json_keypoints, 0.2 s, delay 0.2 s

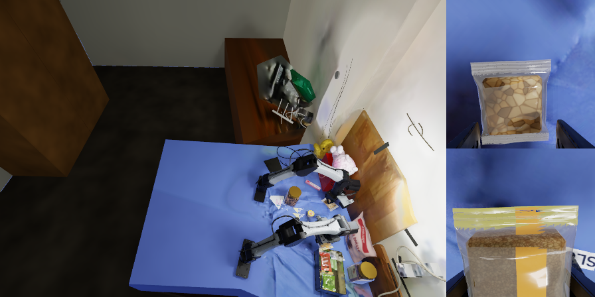R 378 -40 124, -2 3 -100, 89 46 0, 63. L 453 261 53, 10 -13 -99, -71 -71 2, 57. Camera -34 -550 1382, -19 59 -78, 95 30 0
{"right": {"points": [379.9, -43.2, 244.0, 340.9, -59.4, 124.3, 414.9, -21.0, 123.9]}, "left": {"points": [440.5, 275.9, 171.7, 425.5, 233.5, 54.0, 479.7, 287.8, 52.6]}}

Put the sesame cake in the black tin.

{"right": {"points": [420.1, -100.3, 252.9, 382.7, -118.9, 133.2, 460.4, -93.8, 132.9]}, "left": {"points": [440.5, 275.8, 171.7, 425.1, 233.2, 54.0, 480.0, 288.1, 52.5]}}
